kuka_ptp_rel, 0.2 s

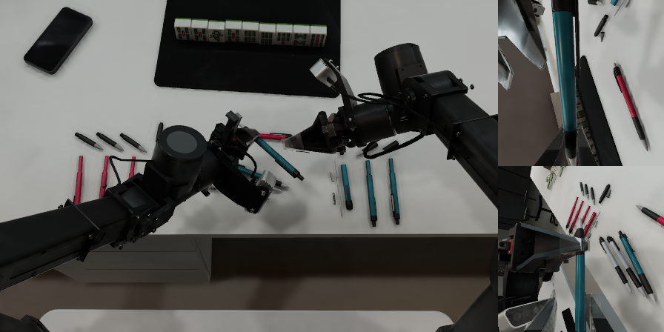R joints 14 103 73 -45 -61 -4, 317 -73 155, -7 88 -46, 39 -40 -83, 29. L joints -42 92 43 23 2 93, 339 -2 133, 63 -63 -45, -31 32 -90, 10. Camera 0 1 850, 37 0 -93, 0 -100 0

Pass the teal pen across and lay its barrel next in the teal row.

R: PTP_REL {A1 0.07, A2 -0.05, A3 -0.08, A4 0.14, A5 0.05, A6 0.13}
R: GRIP(29.5)
L: PTP_REL {A1 -0.03, A2 0.00, A3 0.07, A4 0.10, A5 0.01, A6 0.06}
L: GRIP(0.0)
